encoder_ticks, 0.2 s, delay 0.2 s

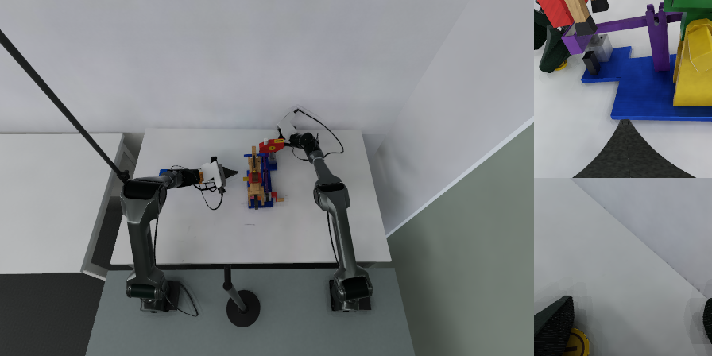R joints 10 161 -138 55 36 -77, 642 -79 16, 57 60 -56, 75 -66 6, 92. L joints -5 126 -66 82 -58 -23, 433 82 53, 36 -84 -41, -93 -28 -24, 0. Camera -120 -36 980, 50 -1 -87, 0 -100 1
2162,3885,475,2669,2454,1176,92,1987,3486,1297,2976,1386,1789,0

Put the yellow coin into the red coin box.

2149,3846,564,2732,2438,1091,93,1987,3486,1297,2976,1386,1789,0
